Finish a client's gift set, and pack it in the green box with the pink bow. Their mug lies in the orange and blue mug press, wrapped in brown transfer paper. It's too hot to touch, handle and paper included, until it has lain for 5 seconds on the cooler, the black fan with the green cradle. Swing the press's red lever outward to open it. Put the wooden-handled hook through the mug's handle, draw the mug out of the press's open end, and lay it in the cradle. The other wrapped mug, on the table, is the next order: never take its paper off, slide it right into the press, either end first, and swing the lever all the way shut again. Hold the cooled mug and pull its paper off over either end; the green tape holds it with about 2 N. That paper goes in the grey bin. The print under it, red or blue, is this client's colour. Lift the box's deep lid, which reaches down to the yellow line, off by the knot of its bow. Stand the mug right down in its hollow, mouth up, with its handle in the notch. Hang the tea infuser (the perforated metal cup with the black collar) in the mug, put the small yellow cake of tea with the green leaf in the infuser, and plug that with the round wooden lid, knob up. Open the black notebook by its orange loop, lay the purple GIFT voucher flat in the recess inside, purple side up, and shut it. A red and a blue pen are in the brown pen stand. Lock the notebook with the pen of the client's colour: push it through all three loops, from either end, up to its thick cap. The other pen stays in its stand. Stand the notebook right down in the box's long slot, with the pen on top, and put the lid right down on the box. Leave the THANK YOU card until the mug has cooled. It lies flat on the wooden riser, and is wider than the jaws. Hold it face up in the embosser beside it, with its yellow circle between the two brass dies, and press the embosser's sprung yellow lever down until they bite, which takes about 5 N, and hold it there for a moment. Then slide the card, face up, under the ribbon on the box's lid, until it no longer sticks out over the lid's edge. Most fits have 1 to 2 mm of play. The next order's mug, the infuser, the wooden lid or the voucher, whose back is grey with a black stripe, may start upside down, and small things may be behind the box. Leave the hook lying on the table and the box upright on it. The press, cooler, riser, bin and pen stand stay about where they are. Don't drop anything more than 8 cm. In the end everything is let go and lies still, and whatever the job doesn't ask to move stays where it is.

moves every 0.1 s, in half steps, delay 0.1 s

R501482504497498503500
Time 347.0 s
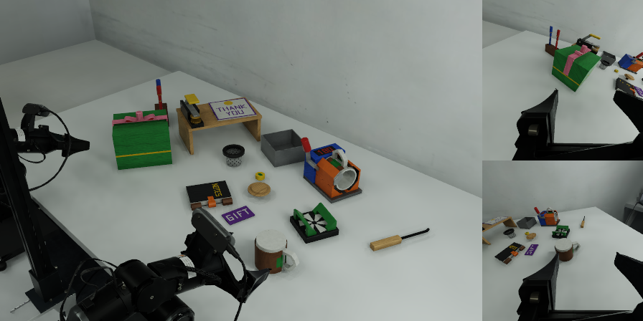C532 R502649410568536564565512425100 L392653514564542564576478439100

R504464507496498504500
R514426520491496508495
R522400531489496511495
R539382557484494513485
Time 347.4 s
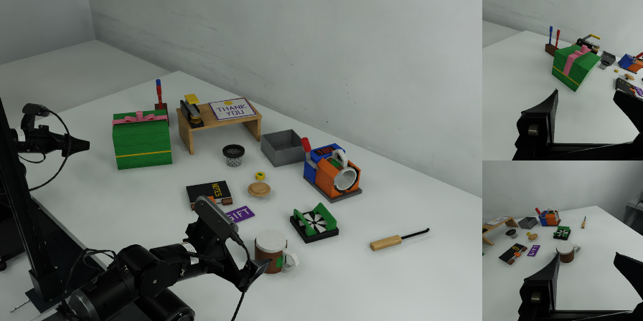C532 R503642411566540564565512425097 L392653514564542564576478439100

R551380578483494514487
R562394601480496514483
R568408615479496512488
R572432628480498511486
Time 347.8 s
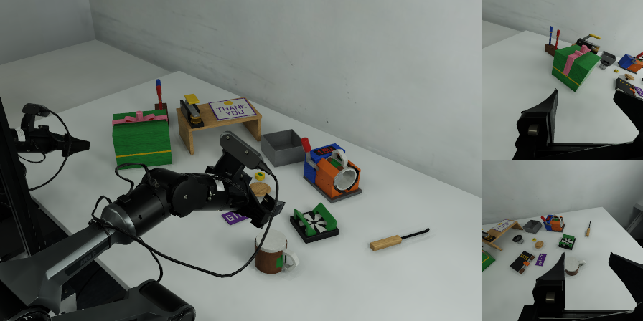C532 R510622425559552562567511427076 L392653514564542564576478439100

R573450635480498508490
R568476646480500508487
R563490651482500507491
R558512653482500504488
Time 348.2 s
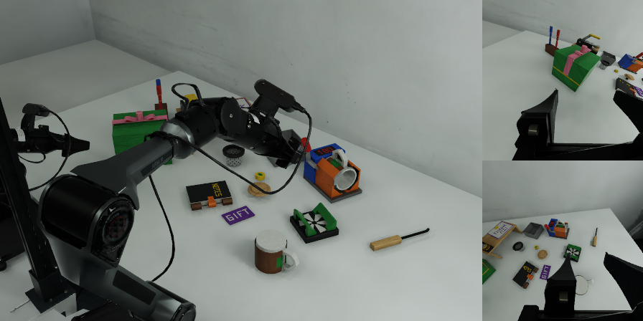C532 R522615448554562556567507426059 L392653514564542564576478439100

R551526655482500504491
R541544653484502501487
R534556649484502501491
R525572643486502500493
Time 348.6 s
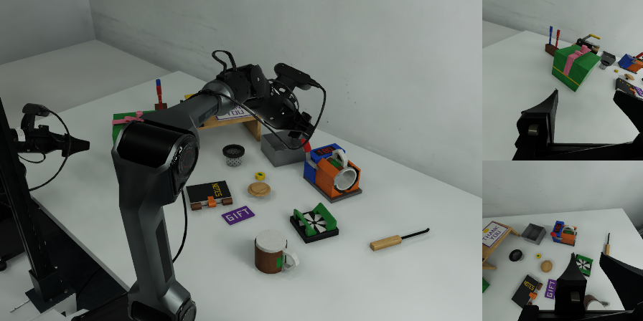C532 R530621475552570549567502426044 L392653514564542564576478439100

R521582639486502500500
R514584620487502498500
R509582603489502497500
R508566571492502497500
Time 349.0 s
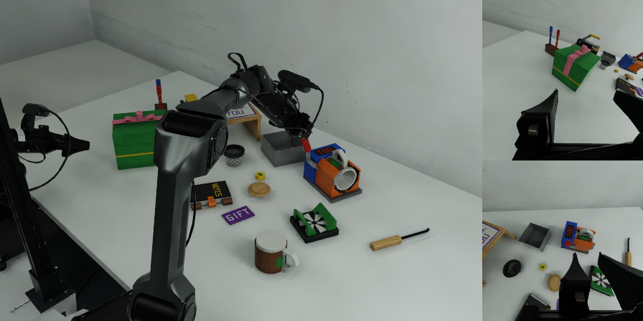C532 R533636498552574543567496426039 L392653514564542564576478439100

R509548550494502497500
R508524526
R507506513
R504496504
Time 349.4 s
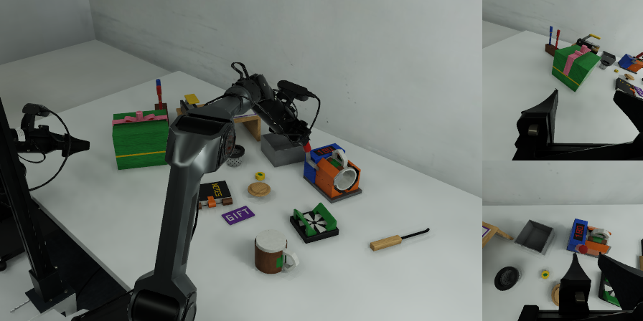C532 R533644505552575540567494426039 L392653514564542564576478439100

R503494503
R503496503
R503496503
R504498501
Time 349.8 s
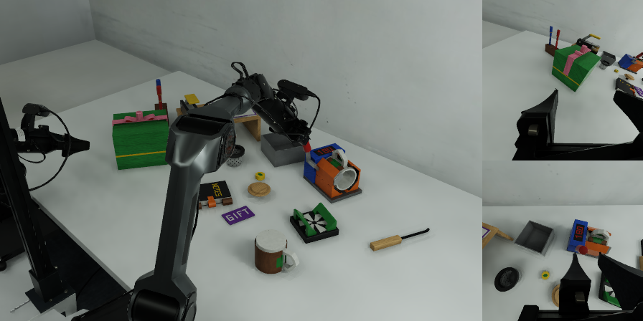C532 R534644506552575540567493426039 L392653514564542564576478439100

hold
hold
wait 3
R507508507
R515518513503500497500
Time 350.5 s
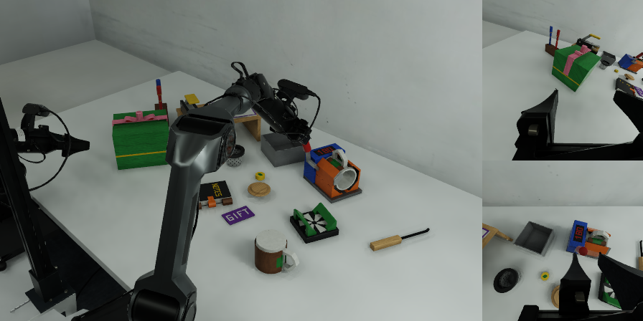C532 R534644506553575540567493426039 L392653514564542564576478439100

R522528517
R525532523
R527528522
R525520517
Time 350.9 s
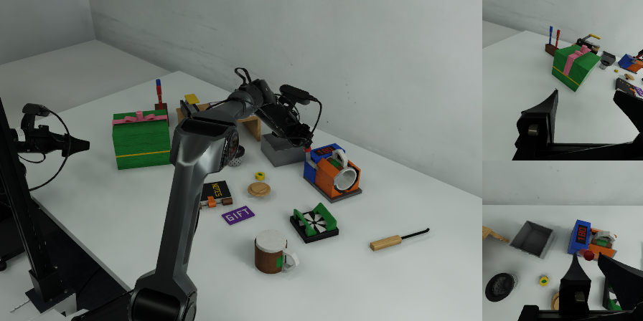C532 R536649508553575540566492426039 L392653514564542564576478439100

R517508512
R510500507
R506496506503498500495
R506496506503498500495
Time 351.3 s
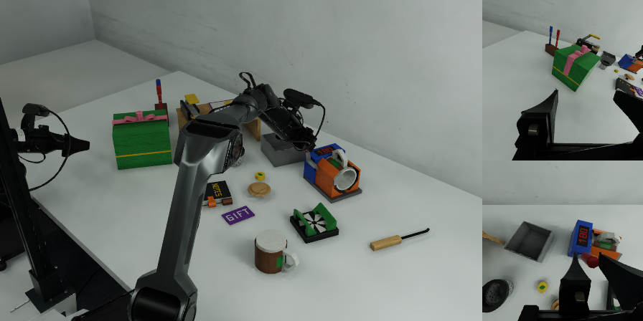C532 R538651510554574540566492425038 L392653514564542564576478439100

R506496503501498499495
R504498501501498499495
R503500503503498500495
R501500501500498500495
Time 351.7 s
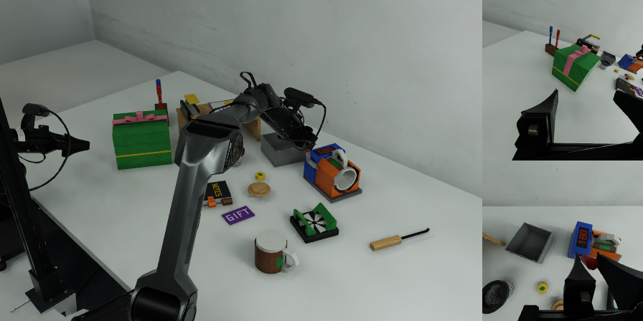C532 R539651510554574541566493426031 L392653514564542564576478439100

R500500500500500500495
R499502499499500501495
R499502499499500501495
R499502499500500500495
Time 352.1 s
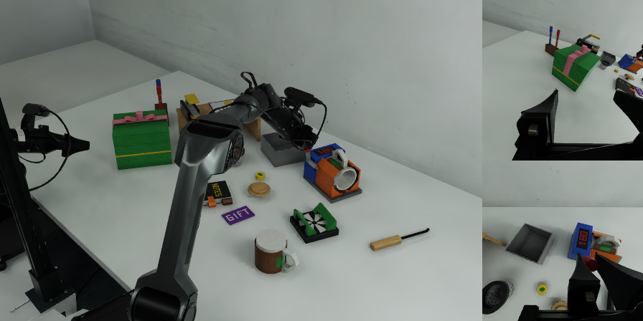C532 R539651511554574541567493426025 L392653514564542564576478439100

R500502497500502500495
R499502499500502500495
R499500499500500500495
R499500499500500500495
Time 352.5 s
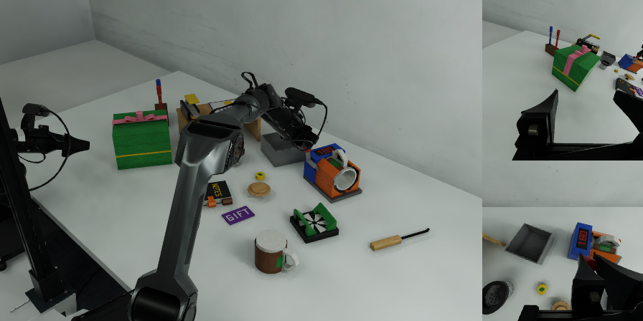C532 R539651510554574541567493426019 L392653514564542564576478439100

R499502499500500500495
R499502499500500500495
R499500499500500500508
hold
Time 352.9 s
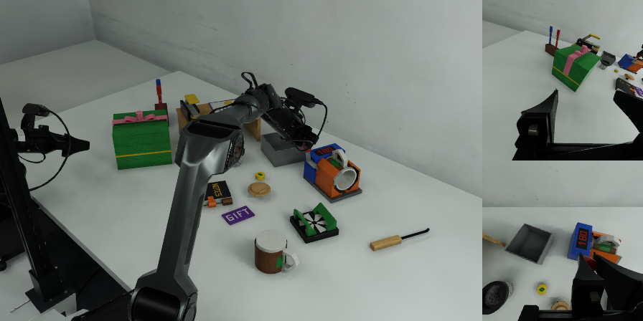C532 R539651510554574541567493426019 L392653514564542564576478439100

hold
hold
R496504496500502497500
R492506494501502493500
R489510491502502490500
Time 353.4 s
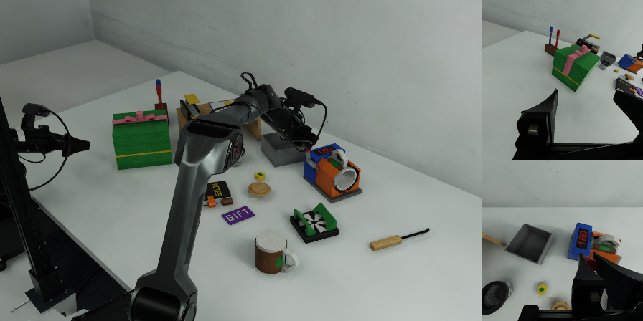C532 R539651510555573542567492426019 L392653514564542564576478439100

R485512490503502489500
R485516490503502489500
R485516490504504487500
R485516490504504487500
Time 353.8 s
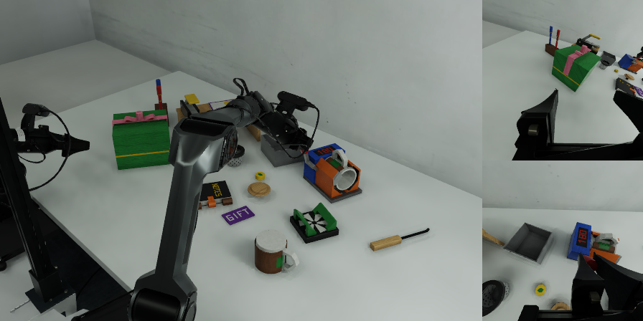C532 R537651509560567544566489426019 L392653514564542564576478439100

R485518490504504487500
R486520491504504487500
R486520491504504487500
R486520491506504489500
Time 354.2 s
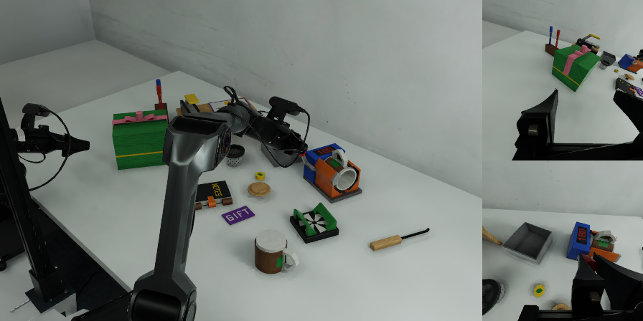C532 R535653508566560545564486425019 L392653514564542564576478439100

R486522491506504489500
R486524491506504489500
R486526491504504487500
R485528493504504487500
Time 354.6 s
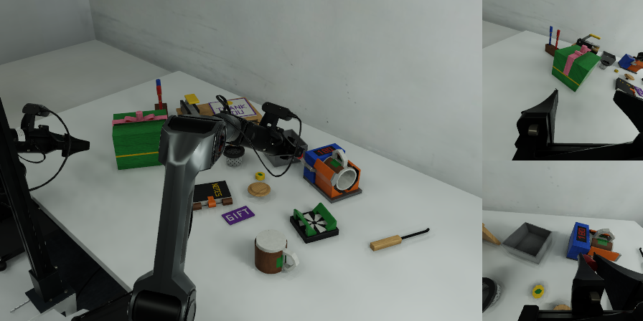C532 R533654507571553547563484424019 L392653514564542564576478439100

R485528493504504487500
R489524494503504492500
R493520496
R494518497
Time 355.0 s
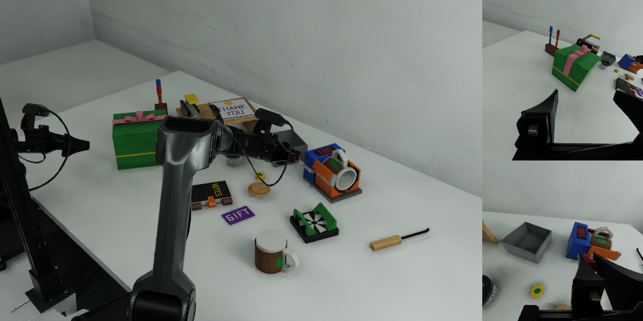C532 R531656506574547548561481423019 L392653514564542564576478439100

R496516499
R496516499
R496516499
R499514499
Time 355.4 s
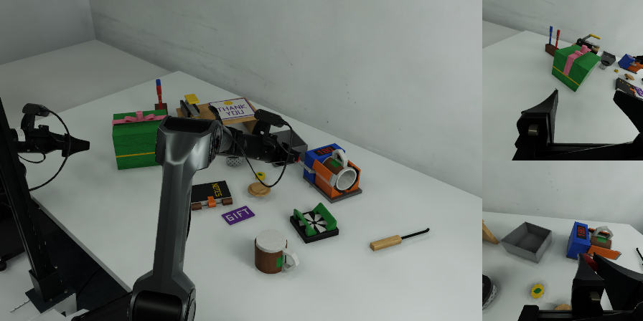C532 R531656506575546548561481423019 L392653514564542564576478439100

R499512499
R499512499
R499512499
R499510499
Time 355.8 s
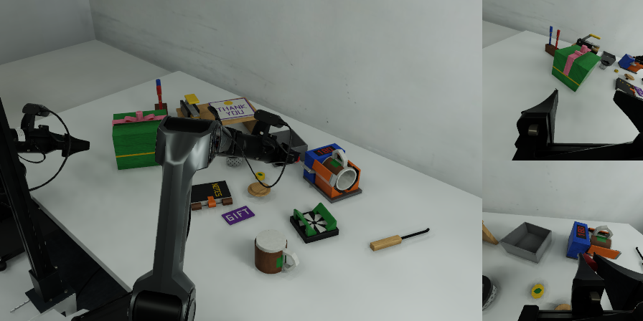C532 R531656505575546547560482422019 L392653514564542564576478439100

R500510500
R500508500
R500508500
R499508501
R500508500
R500508500
R500506500
R500506500
R500506500
R500504500
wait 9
R500502500500500500521
R500502500500500500521
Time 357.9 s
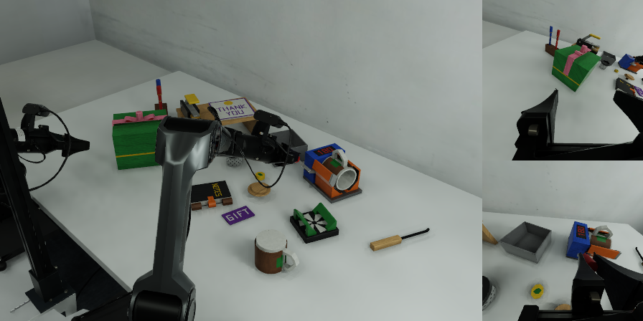C532 R530658505575547547560481422024 L392653514564542564576478439100

R500488500503500497511
R507452504509502494500
R508448506510502493500
R507454504509502494500
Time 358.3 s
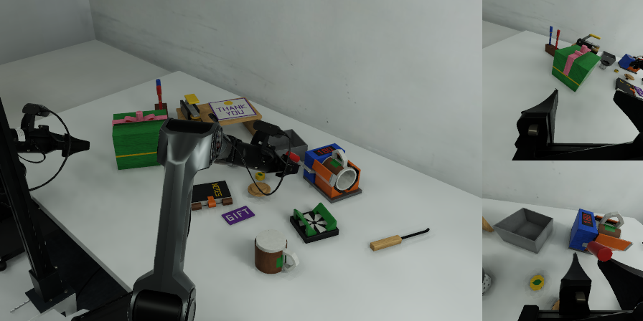C532 R529663505573551546561480424039 L392653514564542564576478439100

R493458496507502496500
R479464487
R468472478
R461482471
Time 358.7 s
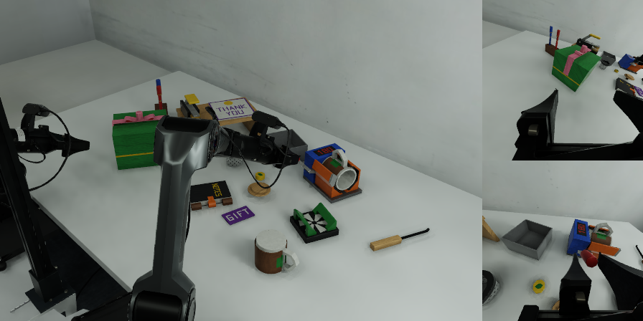C532 R528656504575547547560482422039 L392653514564542564576478439100

R479486462496504504500
R501488452493508507500
R529490430489512511500
R552494410484516515500
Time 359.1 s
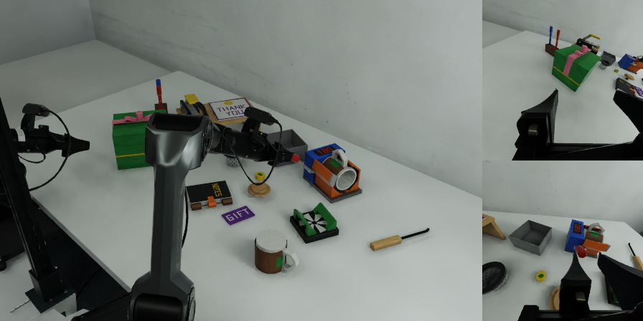C532 R525652499575548546560482422039 L392653514564542564576478439100

R573504389483518522500
R582516381481518529500
R586530379485516534500
R586540382491516537500
